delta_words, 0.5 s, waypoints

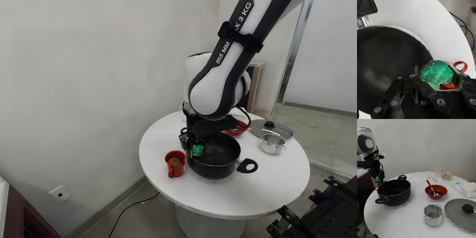R 48 360 397, -1 100 0, -91 -1 -41, 54. Camera 501, -3 47 88, 100 7 0

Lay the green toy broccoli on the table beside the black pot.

R left 16 down 1 near 62 cw 13 close 40
